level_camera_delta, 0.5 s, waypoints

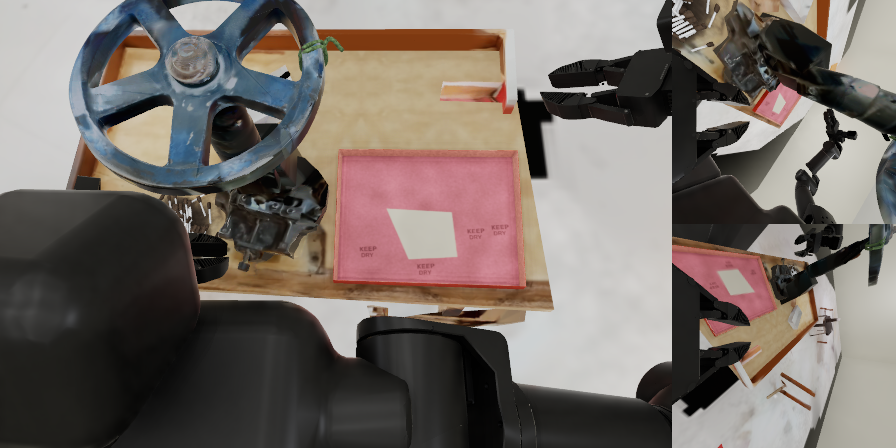R 259 643 435, -71 57 41, 49 0 87, 28. L -220 731 231, 94 33 10, 26 -47 -85, 28. Camera 854, -6 93 35, 100 7 0

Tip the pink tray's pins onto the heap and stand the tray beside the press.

R500500500500500500501 L345421509519484511501
